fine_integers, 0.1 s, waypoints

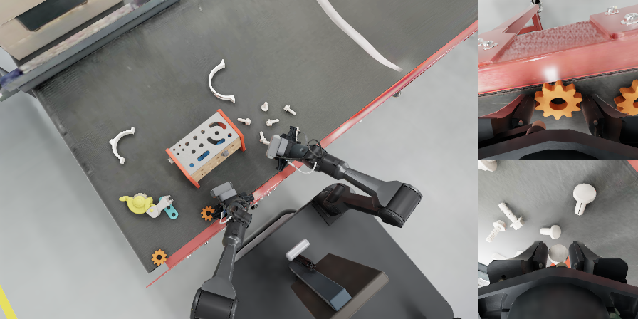R 293 -243 78, 60 7 -80, -49 82 -30, 25. L 239 21 16, 32 -8 -95, 25 97 0, 54. Camera 165 47 1021, 18 -15 -97, -64 -77 1
29299,-24285,7783,-7823,23742,-1714,2510,23921,2124,1578,3498,27897,-537,5355

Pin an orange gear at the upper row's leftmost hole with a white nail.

31967,-22502,13861,-8004,19944,-2468,0,23916,2119,1578,3409,27919,-513,1266
